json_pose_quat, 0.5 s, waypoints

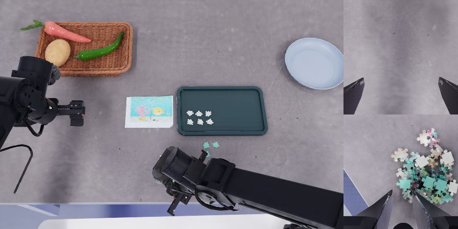R 169 -38 36, 21 26 -94, 83 -55 3, 23. L 312 264 139, 24 0 -97, -1 -100 0, 87. Camera -4 -3 848, 41 -2 -91, -3 -100 1
{"right": {"position": [0.169, -0.038, 0.036], "rotation": [0.067, -0.867, -0.468, -0.156], "gripper": 0.023}, "left": {"position": [0.312, 0.264, 0.139], "rotation": [0.000, 0.993, -0.006, 0.118], "gripper": 0.087}}

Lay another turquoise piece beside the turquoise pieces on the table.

{"right": {"position": [0.175, -0.029, 0.022], "rotation": [0.065, -0.870, -0.459, -0.170], "gripper": 0.024}, "left": {"rotation": [-0.001, 0.993, -0.006, 0.119], "gripper": 0.088}}
